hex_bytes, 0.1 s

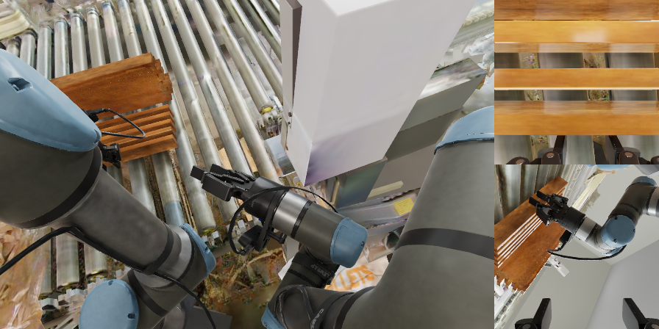R -151 501 280, -86 0 50, -29 -82 -50, 69. L -515 718 435, -2 100 8, 97 0 25, 40. Camera 743, -11 86 49, 99 13 0

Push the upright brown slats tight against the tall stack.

80080080080080080034980E8037F78008008008D1
